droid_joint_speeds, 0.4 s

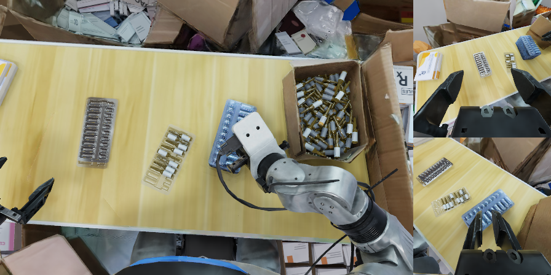R joints -25 -43 25 -38 78 64 -34, 254 -56 116, 55 44 -71, 62 -79 -1, 14. L joints 35 44 73 -44 -42 64 -60, 166 281 207, 75 -32 -58, -37 -93 4, 82. Camera 113 -3 753, 22 1 -98, 4 -100 0

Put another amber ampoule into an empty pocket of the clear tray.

[0.02, 0.05, -0.41, 0.40, 0.47, -0.28, -1.01, 0.83, 0.00, 0.00, 0.00, 0.00, 0.00, 0.00, 0.00, 0.00]
